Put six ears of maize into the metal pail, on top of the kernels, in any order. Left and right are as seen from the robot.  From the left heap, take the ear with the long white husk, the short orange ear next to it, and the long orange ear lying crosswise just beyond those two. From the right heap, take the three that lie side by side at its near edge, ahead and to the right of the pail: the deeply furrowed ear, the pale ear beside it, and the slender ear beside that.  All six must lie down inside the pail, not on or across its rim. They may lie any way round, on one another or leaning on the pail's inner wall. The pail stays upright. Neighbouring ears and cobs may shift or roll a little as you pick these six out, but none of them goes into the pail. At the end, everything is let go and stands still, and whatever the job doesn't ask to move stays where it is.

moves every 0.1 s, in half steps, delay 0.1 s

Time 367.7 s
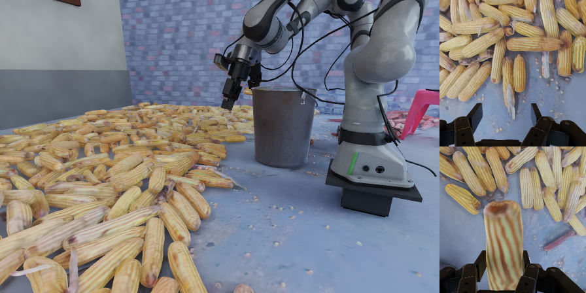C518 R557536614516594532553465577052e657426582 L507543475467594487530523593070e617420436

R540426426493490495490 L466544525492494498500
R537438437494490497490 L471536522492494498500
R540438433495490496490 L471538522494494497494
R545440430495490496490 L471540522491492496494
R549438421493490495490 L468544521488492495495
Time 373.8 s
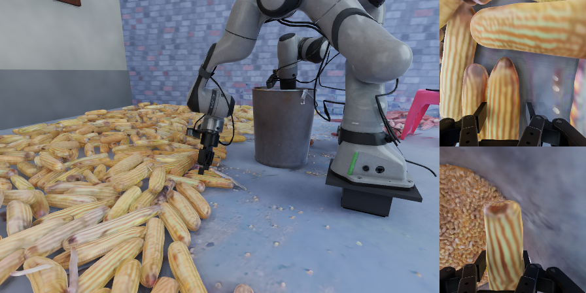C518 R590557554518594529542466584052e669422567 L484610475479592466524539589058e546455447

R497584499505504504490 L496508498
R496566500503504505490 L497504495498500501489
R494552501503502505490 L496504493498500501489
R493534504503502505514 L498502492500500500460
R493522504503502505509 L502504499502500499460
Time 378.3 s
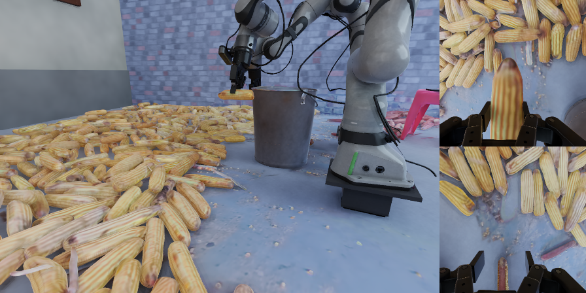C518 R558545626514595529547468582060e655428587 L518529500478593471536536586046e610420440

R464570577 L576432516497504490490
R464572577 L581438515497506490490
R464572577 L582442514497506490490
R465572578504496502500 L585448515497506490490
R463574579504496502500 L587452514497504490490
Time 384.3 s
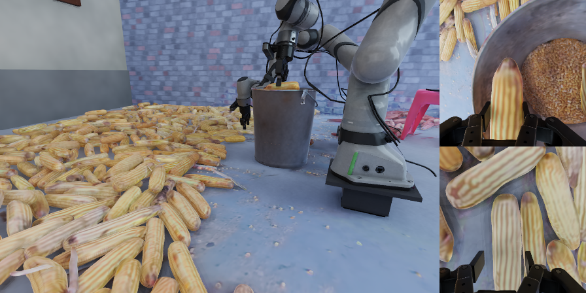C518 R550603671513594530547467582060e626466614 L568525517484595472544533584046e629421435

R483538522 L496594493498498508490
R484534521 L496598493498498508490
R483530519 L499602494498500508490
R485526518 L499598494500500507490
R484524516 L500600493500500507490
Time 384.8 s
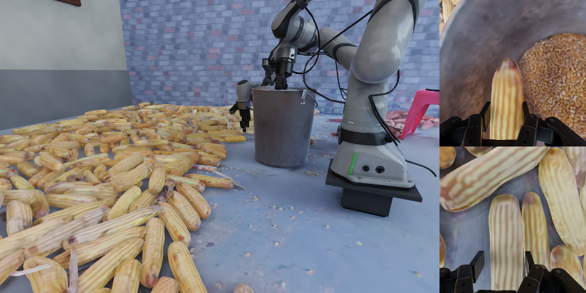C518 R550608673513594530547467582060e625469615 L568542517484594471543533584046e621421440

R486524515 L501604495500500507490
R486522515 L501598495
R486520515 L507602496
R487518517 L508604498
R486518515 L511600498
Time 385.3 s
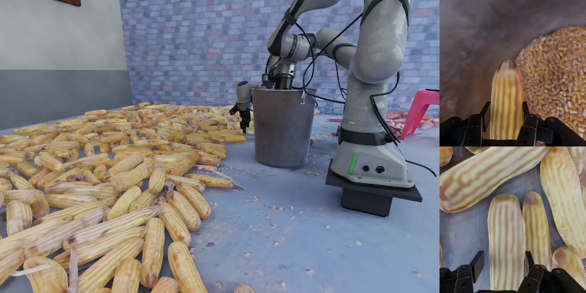C518 R551610673513594530547467582060e624471615 L568558517482594470542535584046e608422447

R488516516501496502492 L512592500
R488514516501496502492 L512586500
R487512514501496502460 L507568500
R486510515499498503460 L507556500
R487502510499498503460 L507536505503502501514
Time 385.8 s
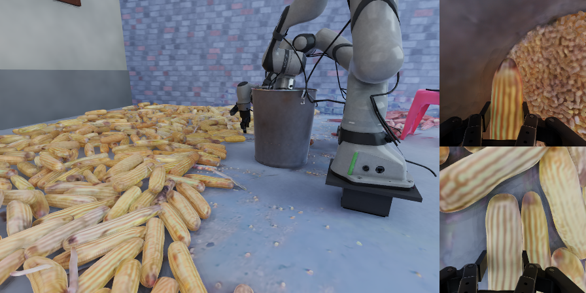C518 R551610674513594531546467582049e624471616 L568573516483594470542535584046e593425453

R490494506499498503460 L507522508502502503509
R489474504499498503460 L508510509503504505509
R488454500 L507502508503504505500
R488442500 L507472505501504506500
R492436498 L505442504501504506500
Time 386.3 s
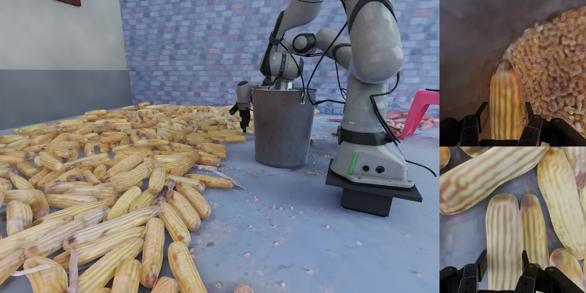C518 R550608675512594531547467582049e625470615 L568576516484594470542534584055e589427454

R499438494 L505414501501504506500
R506454490 L503418494500504507500
R508440486 L495388484498506508500
R507426484495496496490 L495368480496506509500
R509408476494496497490 L494346478495504507500
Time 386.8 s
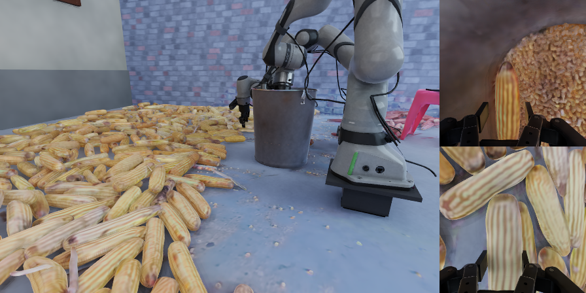C518 R548599676511594533547466581049e627465614 L569564520486595472542531585055e601423449

R510398469494496497490 L491330477496504509500
R515396454494498497490 L492326479499496510500
R521400444494498497490 L492326479502486508500
R522416439491498496490 L483352480506480506500
R522430439491498496490 L474378483506478503500
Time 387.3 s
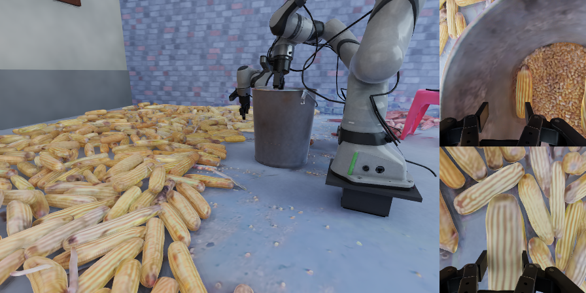C518 R549584672511594534547465581049e631455610 L565534519484595472537532587055e622421440

R521440441494496497490 L468402484506476499500
R518456455494496497490 L479438484503482498500
R519452445494498497490 L464456486502480496505
R521444432494498497490 L448468486505476497505
R520436423494500497490 L436470489505472497500
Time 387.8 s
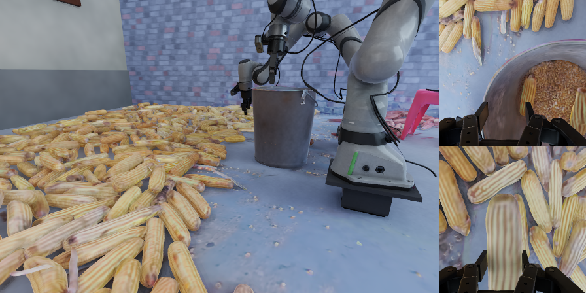C518 R551575664512594533546466582049e636446605 L558517518486596476525527593058e627421436

R522428415494500497490 L425482490508468498500
R524422410495502499490 L420496493508464498500
R526424413 L421508495508464498500
R526426413 L421526495509464499506
R528426412495502499490 L419538496508464502506
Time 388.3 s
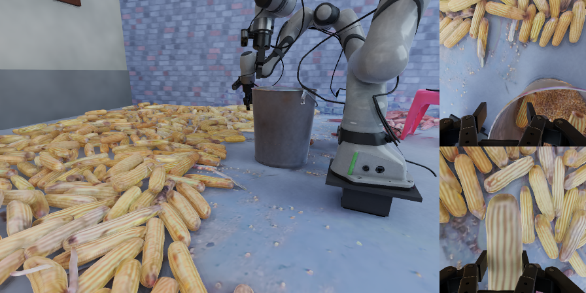C518 R553564651512594532544466583049e642438598 L542514516491598480507521598061e622421438

R527430415495502499490 L421544495509466504500
R527428415495502499490 L423550491508466507500
R524428414495502499490 L423554487507464508500
R523430417495502499490 L429554486507466508500
R522428415495502499490 L432558482508466509500
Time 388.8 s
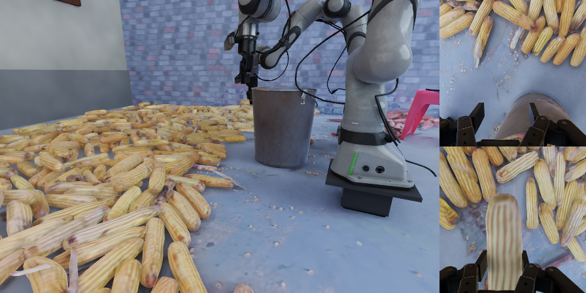C518 R556553637513594532544466583049e649431591 L528521514496599485486514598066e611420441

R524428414495502499490 L433562481506466510500
R523430417495502499490 L438564476506466510500
R522430415495502499490 L441568474504466511500
R522428415495502499490 L443572473504466511500
R521430416495502499490 L445570474505466513500
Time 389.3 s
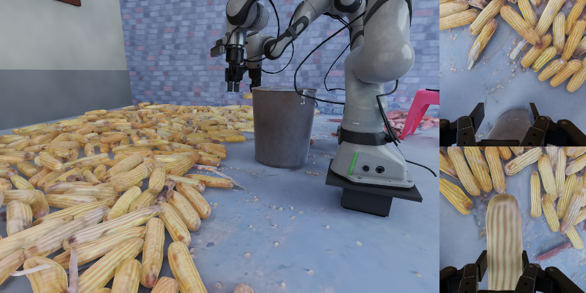C518 R559542624514594531543466583049e657426584 L515530510495599490464507593066e602421441

R520430415495502499490 L445572474505466513500
R520430415495502499490 L444574472505466513500
R518432416495502499490 L444572472504466511500
R520432415493502500490 L444574472504466511500
R521434413493502500490 L441574474505466513500
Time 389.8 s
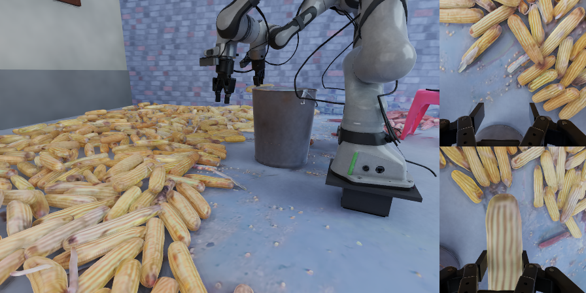C518 R562531610516594531543465583049e664423578 L503541505492599494445501583066e592423441

R521436416493502500490 L445572477504468514500
R522440415 L445574477504468514500
R524444414 L443574478503470512500
R525448416 L442572480504470511500
R529452414495500499490 L440572484504472511500
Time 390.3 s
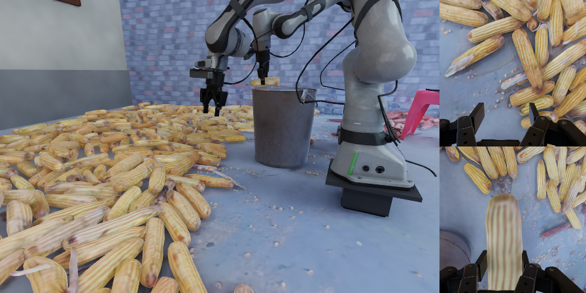C518 R566521597516594531543465583049e670421574 L491553499487599494429495570066e581426441

R532456412495500499490 L436574486504472511500
R533460414493500500490 L438572490503474512500
R536464412493502500490 L441576495503476512500
R539468412493502500490 L443578498502478511500
R541470416493502500490 L447578501502480511500
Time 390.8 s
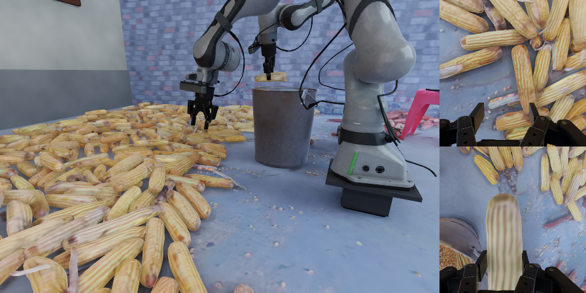C518 R571515583517594531543465583049e676420570 L479565492482598493418489556066e569432441

R545476414493500500490 L448582502502484511500
R547480415493500500490 L451586503501486509500
R547482417 L456584505502488508500
R536486435 L468564509501492506500
R532488444 L478556513501496506500
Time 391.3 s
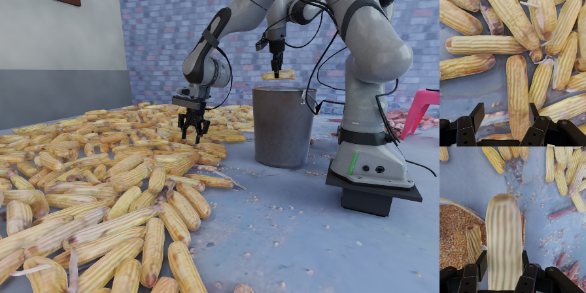C518 R578512570517594530543465583049e683420567 L470579489480598492412486546066e559440443

R527490452 L483548515
R526490453495502499490 L487544517
R522490455495500499490 L491540517
R519490457493500500490 L494536517
R518490459493500500490 L496530516
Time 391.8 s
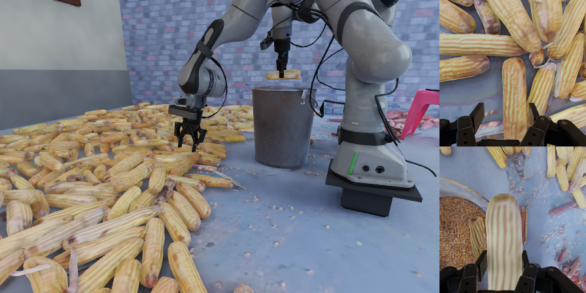C518 R583512564517594531543465583049e686420566 L466587488479598492412485544066e553446445

R517490465493500500490 L496526516
R517488465493500500490 L497524515
R517488465493500500490 L497524515
R515488466493500500490 L500524516
R511490471493500500490 L501518518
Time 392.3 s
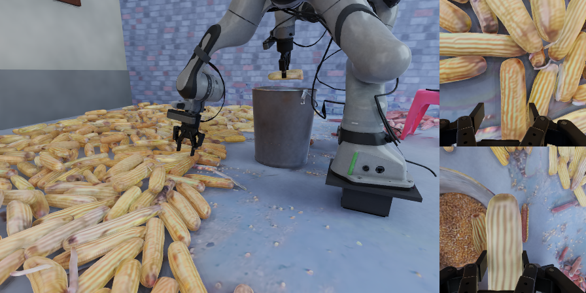C518 R585512562516594531543465583049e688420565 L465591487479597492411485544066e551449446

R508490474493500500490 L503512517
R505490476493502500490 L504508519
R505490476492502498490 L506506518
R503490477492500498490 L506506518
R503488482 L507506517
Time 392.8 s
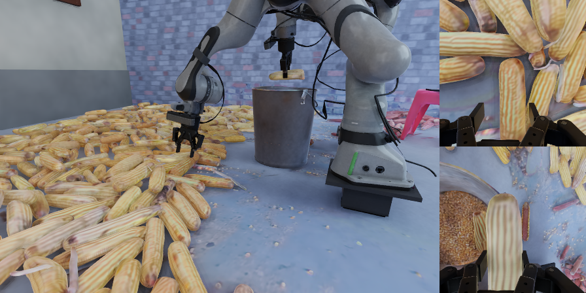C518 R586512560517594530544466583049e689420565 L464592488479597492412485544066e550450446

R500488488 L508506514
R498490492 L508504509
R496494498 L505502501
R496498500 L502500496
R497502502 L501498495
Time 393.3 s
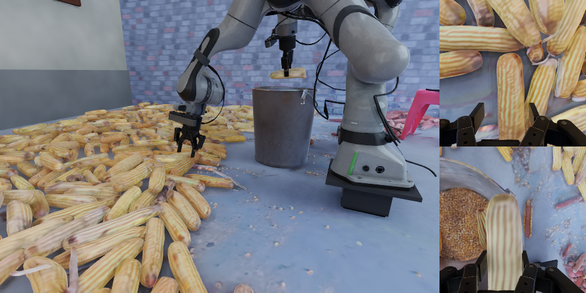C518 R586510558517595528544468584049e690420565 L465593490477597492412483545066e550450448

R497502502 L502498496
R497502502 L503498498
R497502502 L504498500
R497502502 L504498500
R497502499 L504498500
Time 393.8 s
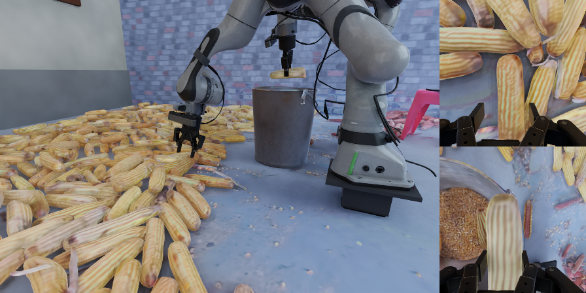C518 R586510558517595528543468584049e690420565 L465593490477597492412483545066e550450448

L504498500
L503496498
L502496499
L502496499
L502496499
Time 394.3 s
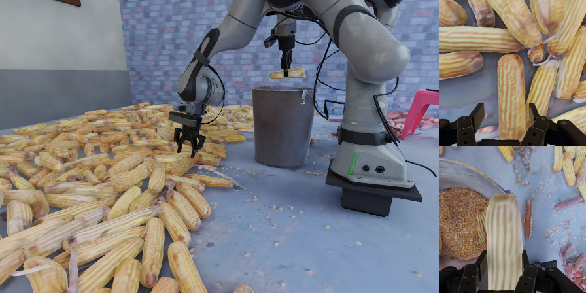C518 R586511558517595527543468584049e688420565 L465593490477597492412483545066e550451448

L502496499
R492514475 L492516498
R482528450 L482536497
R478538434 L475550496
R473556430 L469562499
R470570432500504504490 L466568501
R470572441500506504490 L464564505
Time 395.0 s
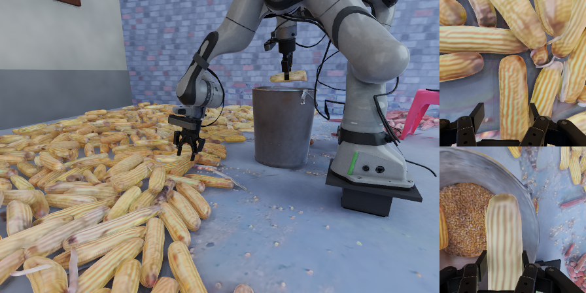C518 R585515549518594528541467585049e684420565 L465597488478597492412484544066e549453448

R474582455500504504490 L466558506
R479590468501504506490 L466552506
R482588481504504507490 L469544506
R491596492504502507490 L472538507
R496602498507502508490 L475534508
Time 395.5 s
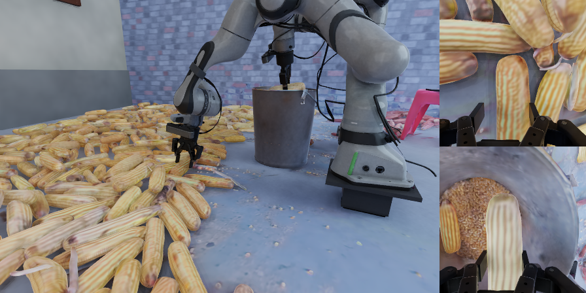C518 R582529541520595524542469585049e674421566 L463604488479597493411484544066e545458448

R499598503507502508490 L476532507
R502602503507502508490 L476530507
R504604502505500509490 L478530506
R504598502505500509490 L480528505
R505600501504500507490 L480528505
